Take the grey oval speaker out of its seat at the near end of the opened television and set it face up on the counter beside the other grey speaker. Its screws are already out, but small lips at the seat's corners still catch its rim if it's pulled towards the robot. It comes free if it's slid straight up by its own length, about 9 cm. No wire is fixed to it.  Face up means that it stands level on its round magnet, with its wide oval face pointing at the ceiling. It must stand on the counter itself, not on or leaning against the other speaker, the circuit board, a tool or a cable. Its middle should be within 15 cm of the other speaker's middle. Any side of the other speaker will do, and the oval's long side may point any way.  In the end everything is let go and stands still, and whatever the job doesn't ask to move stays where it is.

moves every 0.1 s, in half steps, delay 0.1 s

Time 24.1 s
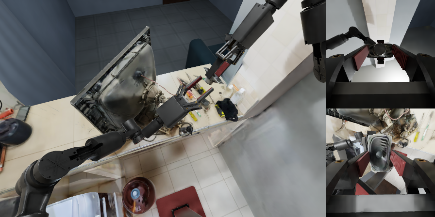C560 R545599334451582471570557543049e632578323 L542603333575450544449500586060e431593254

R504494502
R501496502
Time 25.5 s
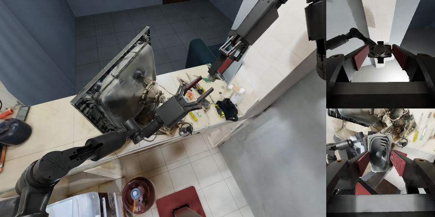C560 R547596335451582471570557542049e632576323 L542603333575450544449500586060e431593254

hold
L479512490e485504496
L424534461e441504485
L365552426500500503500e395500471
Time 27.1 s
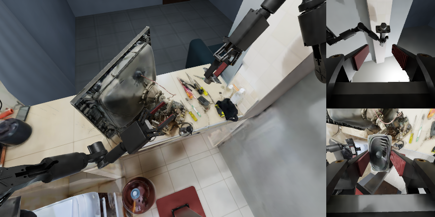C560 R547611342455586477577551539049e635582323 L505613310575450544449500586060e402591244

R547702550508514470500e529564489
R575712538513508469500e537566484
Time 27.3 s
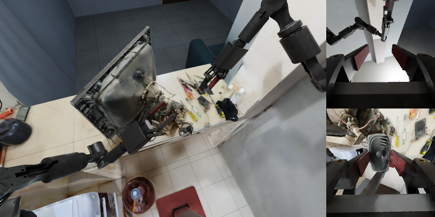C560 R552640350467593484586537535049e639590321 L505613310575450544449500586060e402591244

R625790547522506458500e558588472
R602704517510502469500e541560479
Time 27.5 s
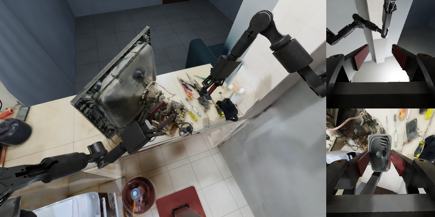C560 R561663356477597491591525534049e643597320 L505613310575450544449500586060e402591244

R600670501509496474500e538550478
R613682502515492473500e544554472
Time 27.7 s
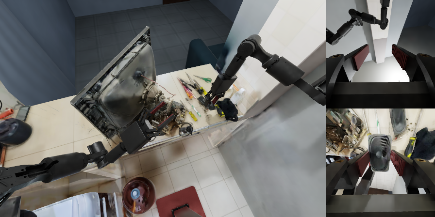C560 R571684357488599495593513535049e648604317 L505613310575450544449500586060e402591244

R603646487507494475500e537542476
R540556491501496492500e513516491
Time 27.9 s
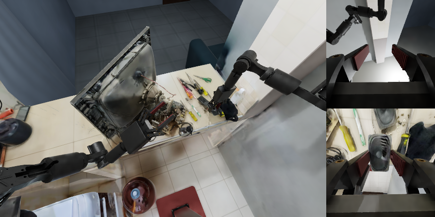C560 R584703357499600499593502538049e652609314 L505613310575450544449500586060e402591244

R506510498
hold
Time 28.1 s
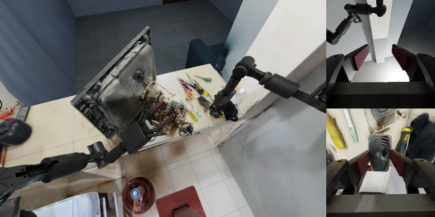C560 R586707356500600499592500539049e653610313 L505613310575450544449500586060e402591244

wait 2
R500512500
R500522500
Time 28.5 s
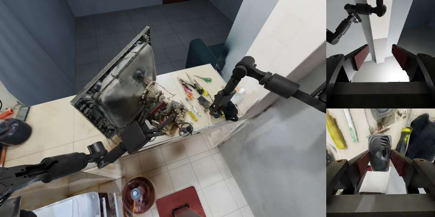C560 R586707356500600500592500539049e653610313 L505613310575450544449500586060e402591244

R502522499
R502520499
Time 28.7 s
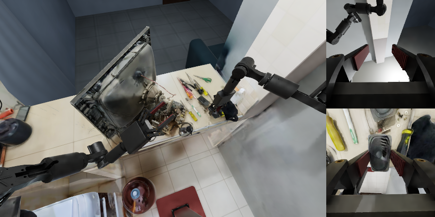C560 R586709357499600500592500539049e653611313 L505613310575450544449500586060e402591244

R500516500
R500510500
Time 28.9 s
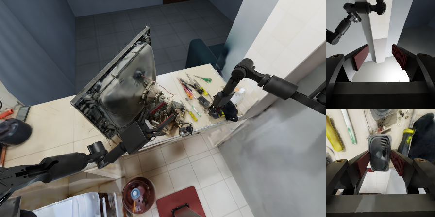C560 R586710357500600500592500539049e652612313 L505613310575450544449500586060e402591244

R500508500
R502508499
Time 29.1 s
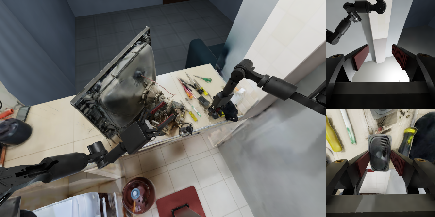C560 R586711357499600500592500539049e652612313 L505613310575450544449500586060e402591244

R502506499500500500514
R502502499500500500514
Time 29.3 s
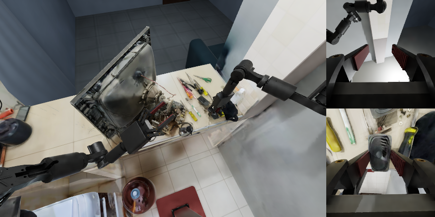C560 R586712357499600500592500539050e652612312 L505613310575450544449500586060e402591244

R500500500500500500511
hold
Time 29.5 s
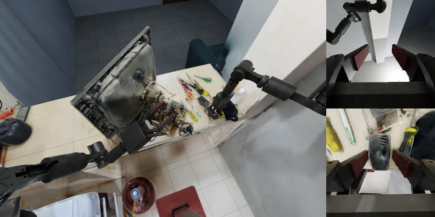C560 R586712357499600500592500539060e652613312 L505613310575450544449500586060e402591244

hold
hold
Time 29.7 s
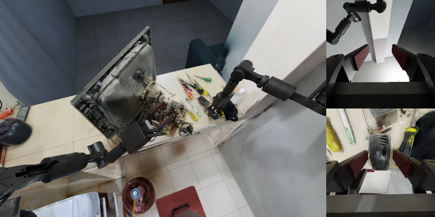C560 R586712357499600500592500539061e652613312 L505613310575450544449500586060e402591244

hold
R500490500
R500478500
R499474498
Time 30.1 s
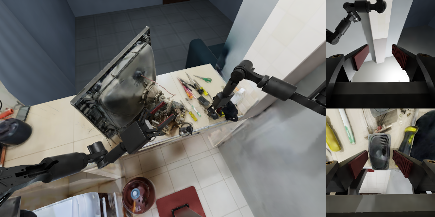C560 R586712356500600500592500539061e652612312 L505613310575450544449500586060e402591244

R500472500
R500470500
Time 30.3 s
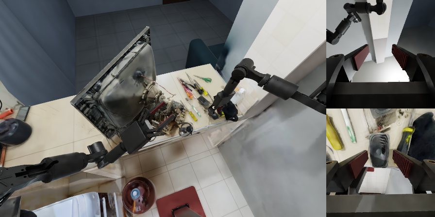C560 R586709356500600500592500540061e653611313 L505613310575450544449500586060e402591244

R498470501
R498472501
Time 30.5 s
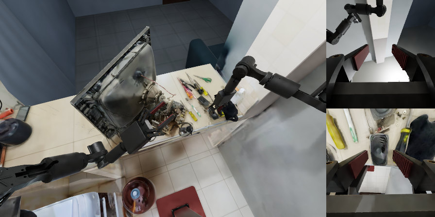C560 R586706356500600500592500540061e653610314 L505613310575450544449500586060e402591244

R501470502
R501470502
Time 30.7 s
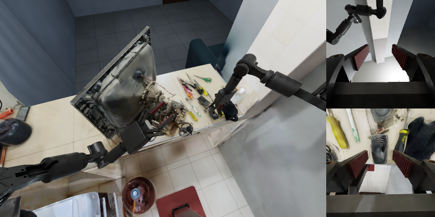C560 R586703356500600500592500540061e654609314 L505613310575450544449500586060e402591244

R498474501
R498486501
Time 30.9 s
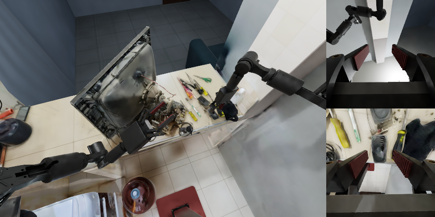C560 R586700356500600500592500540061e654608315 L505613310575450544449500586060e402591244

R500496500
hold
